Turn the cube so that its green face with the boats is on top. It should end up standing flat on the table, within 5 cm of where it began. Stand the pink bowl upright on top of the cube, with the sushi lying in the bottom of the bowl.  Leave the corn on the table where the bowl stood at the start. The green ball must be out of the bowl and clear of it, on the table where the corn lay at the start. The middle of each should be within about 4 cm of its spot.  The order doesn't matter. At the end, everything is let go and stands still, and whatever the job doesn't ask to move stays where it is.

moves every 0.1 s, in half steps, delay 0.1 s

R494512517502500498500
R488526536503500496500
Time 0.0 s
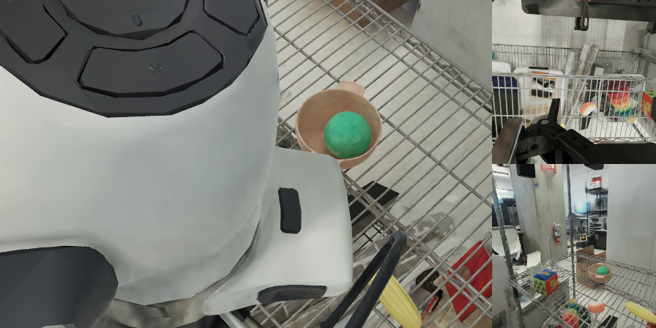C560 R485620286494600508426490567088e383524234

R476550569505500491500
R463570597509500489500
R452586621511500489500
R447596631512502486500
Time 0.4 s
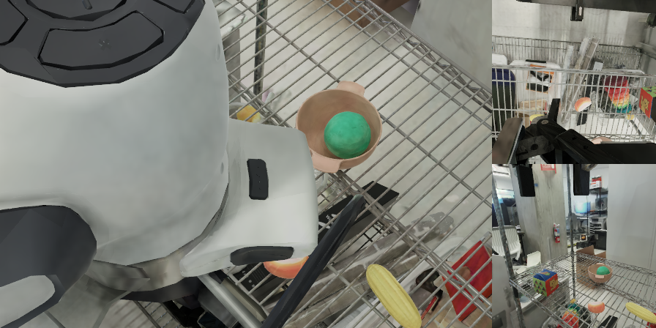C560 R482628297499599510424492565088e383523236

R445598633514502486500
R447600633514502486500
R447600633514502486500
R449600633514504486500
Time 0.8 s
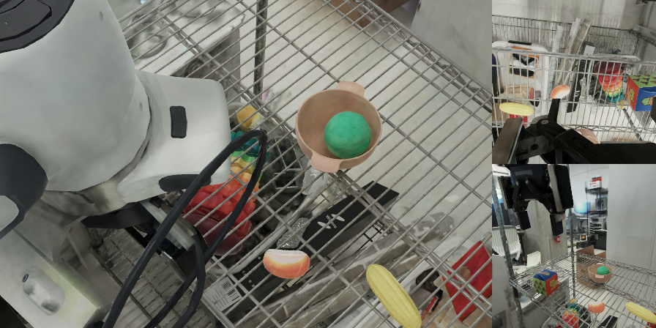C560 R475640315505599515423494564088e386524241

R452600635512504486500
R452600635512504486500
R454602634512502486500
R456602634512502486500
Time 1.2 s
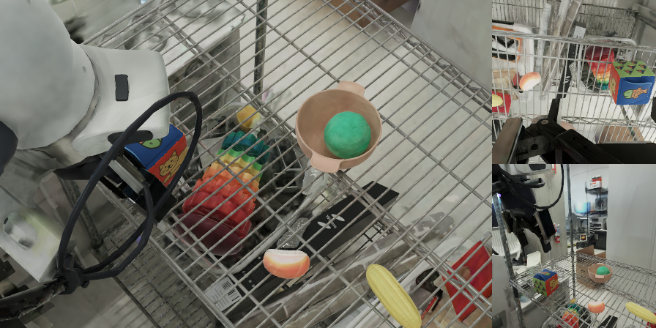C560 R467655335513597522423496563088e394525252

R459602630510502487500
R461598632510502487500
R474588618510502487500
R486580602509502489500
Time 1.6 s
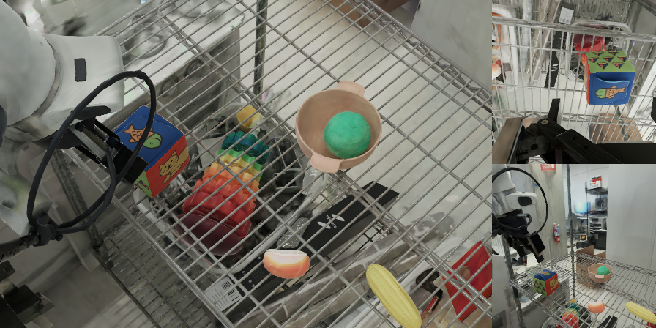C560 R459669353519594527422498563088e401531267

R501568576507502489500
R513556557505502491500
R519544540503500492500
R520534530503500494500
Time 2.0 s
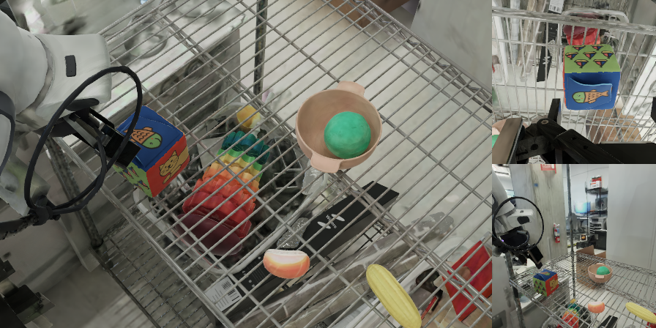C560 R456679363523593530422499563088e403538281

R519526522503500494500
R516520516
R512512513
R507506509
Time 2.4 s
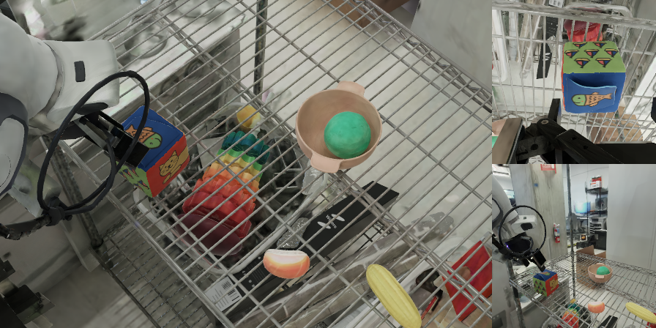C560 R458683366525592531422500563088e404541287

R505502509
R505498507
R505498505
R505498505
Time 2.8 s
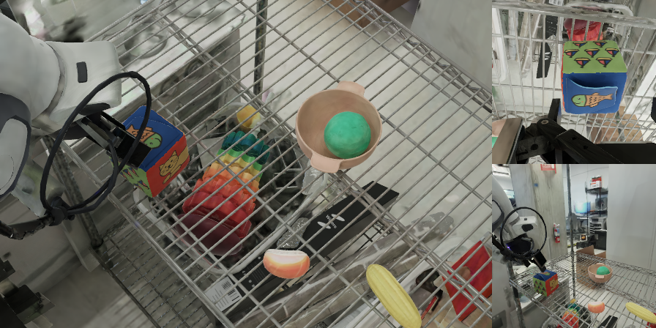C560 R459684366525592531422500563088e404542287

R502500504
hold
hold
hold
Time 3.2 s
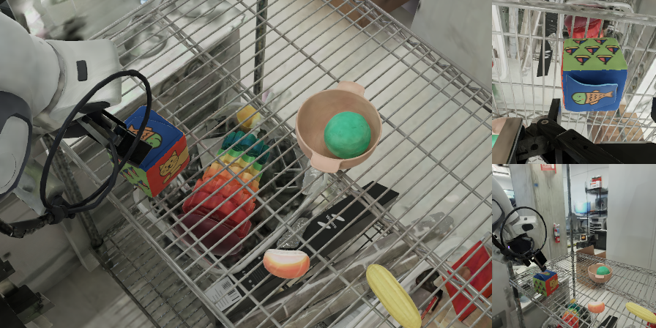C560 R459684367526591531422500563088e404542288

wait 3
R508518501
R514538502500496500500
R521556508
R524564511
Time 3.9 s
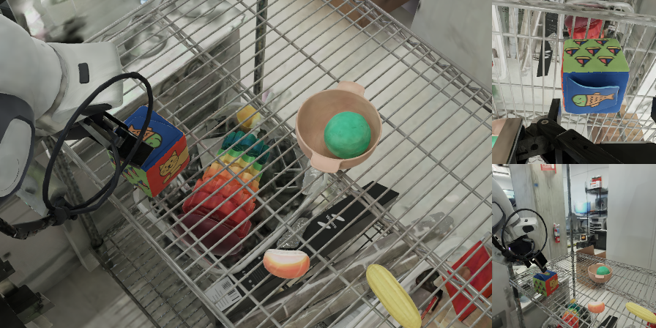C560 R460686367526591531422501563088e405544290

R520554514
R516546516
R512536517
R510530517
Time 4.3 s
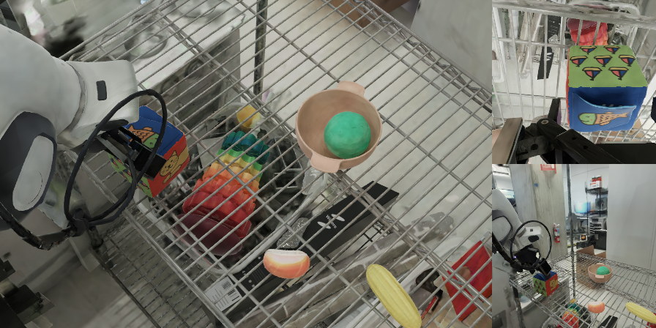C560 R462694368526591531422501563088e408549294

R508522513
R505520511
R505518509
R505520509
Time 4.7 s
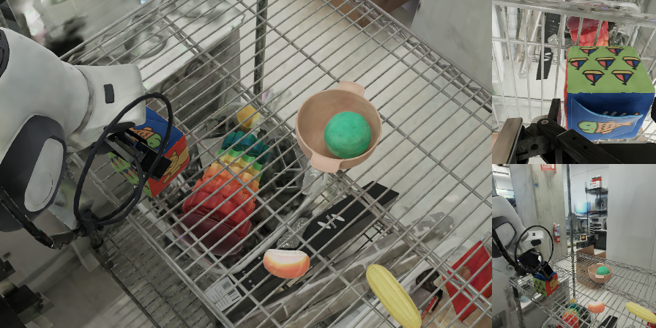C560 R463697370526591531422501562088e409553297

R505514507
R505514507
R505514507
R503510506
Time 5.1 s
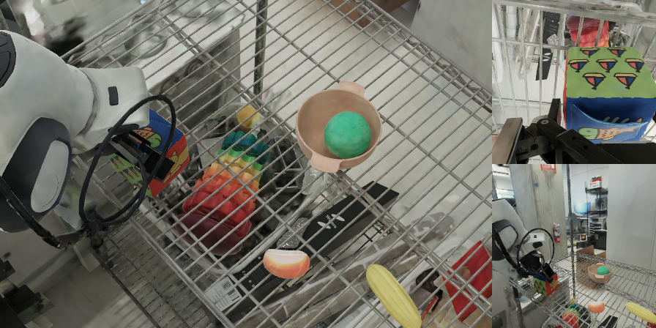C560 R464699370526591531422501562088e410555298

R502508504
R500504502
hold
hold
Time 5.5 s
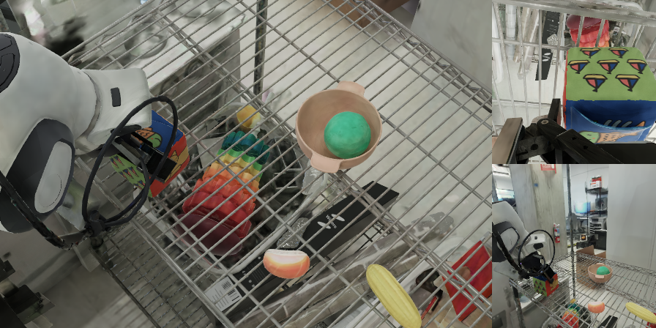C560 R464700371526591531422502562088e410556299

hold
hold
hold
hold
